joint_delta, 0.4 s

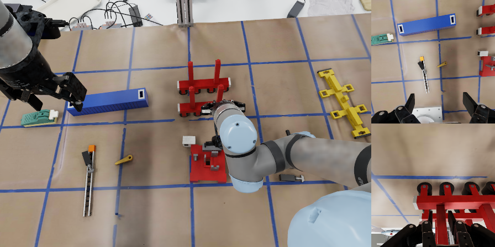R joints 107 -62 126 -196 -100 -168, 570 -107 84, 67 3 -74, -3 100 1, 31. L joints -88 -83 -96 -95 92 6, 428 268 352, -7 3 -100, -6 -100 -2, 87. Camera 178 -25 797, 41 4 -91, -2 -100 -6

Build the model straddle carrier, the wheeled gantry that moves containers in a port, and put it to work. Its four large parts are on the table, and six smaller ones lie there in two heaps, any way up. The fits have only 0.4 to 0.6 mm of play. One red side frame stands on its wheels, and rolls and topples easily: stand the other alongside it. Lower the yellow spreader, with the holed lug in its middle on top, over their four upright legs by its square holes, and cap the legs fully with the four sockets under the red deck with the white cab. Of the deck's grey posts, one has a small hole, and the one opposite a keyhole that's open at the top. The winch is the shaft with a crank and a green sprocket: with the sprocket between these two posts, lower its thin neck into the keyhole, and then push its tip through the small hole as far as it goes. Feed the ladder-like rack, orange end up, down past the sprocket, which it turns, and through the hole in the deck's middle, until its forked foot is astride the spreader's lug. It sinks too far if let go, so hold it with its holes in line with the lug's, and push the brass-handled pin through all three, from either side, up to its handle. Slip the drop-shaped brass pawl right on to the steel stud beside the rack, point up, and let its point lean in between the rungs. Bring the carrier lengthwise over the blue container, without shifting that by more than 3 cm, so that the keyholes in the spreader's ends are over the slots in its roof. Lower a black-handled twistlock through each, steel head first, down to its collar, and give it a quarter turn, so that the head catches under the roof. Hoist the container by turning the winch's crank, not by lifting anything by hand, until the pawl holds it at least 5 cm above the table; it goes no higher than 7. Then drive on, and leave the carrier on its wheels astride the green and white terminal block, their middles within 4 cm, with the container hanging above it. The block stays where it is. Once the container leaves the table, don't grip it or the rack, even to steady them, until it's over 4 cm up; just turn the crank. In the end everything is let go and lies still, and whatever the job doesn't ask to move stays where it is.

R510439531531493507499
